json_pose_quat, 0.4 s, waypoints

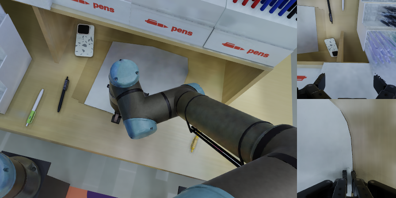R 293 31 18, 0 0 -100, -100 10 0, 9. L 382 348 423, 48 -1 -88, 4 100 0, 87. Camera 0 0 866, 40 -7 -91, 17 -97 15
{"right": {"position": [0.293, 0.031, 0.018], "rotation": [0.001, -0.673, 0.740, -0.002], "gripper": 0.009}, "left": {"position": [0.382, 0.348, 0.423], "rotation": [0.249, 0.018, 0.968, -0.003], "gripper": 0.087}}

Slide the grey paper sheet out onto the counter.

{"right": {"position": [0.295, 0.031, 0.028], "rotation": [-0.001, -0.673, 0.740, 0.001], "gripper": 0.000}}
